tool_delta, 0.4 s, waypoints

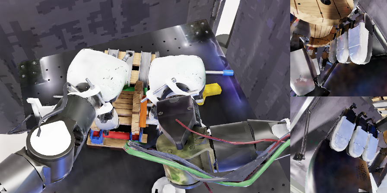R 32 589 312, -44 88 17, -16 11 -98, 10, tips 33 87 68, 33 51 73, 25 75 6, 39 75 -6, 52 74 -22. L -62 582 318, 35 93 14, 8 -18 98, 45, tips 22 -103 71, 21 -32 73, 23 -72 9, 39 -70 -3, 56 -67 -12. Camera 698, 0 87 49, 100 0 0

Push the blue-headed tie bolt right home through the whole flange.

R509495495500500500490t500500500i500500500 L505500499501497502455t500500500i500500500m500500500
